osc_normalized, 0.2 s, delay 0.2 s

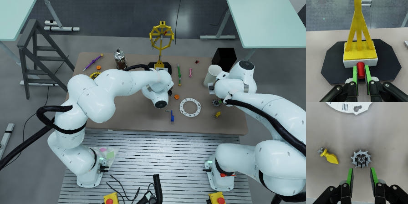R 381 -401 72, 0 1 -100, 99 10 0, 38. L 585 -10 35, 91 3 -42, 3 -100 0, 17. Camera -143 27 1050, 44 0 -90, 3 -100 1

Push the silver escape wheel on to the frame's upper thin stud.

[0.005, 0.001, -0.105, 0.000, 0.000, 0.000, 0.16, 0.000, 0.000, 0.000, 0.000, 0.000, 0.000, 1.00]
